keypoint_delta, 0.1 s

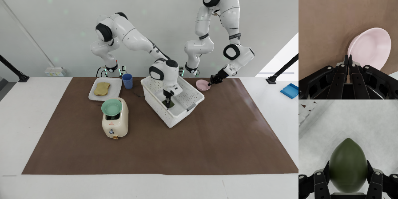R 144 755 503, 6 99 -12, -16 -11 -98, 61. L 523 753 707, -45 89 -3, -89 -45 -5, 4. Camera 790, 1 81 59, 100 -1 0

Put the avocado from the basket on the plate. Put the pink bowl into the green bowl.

R500500500494496461506505539 L504497499504503502496499501
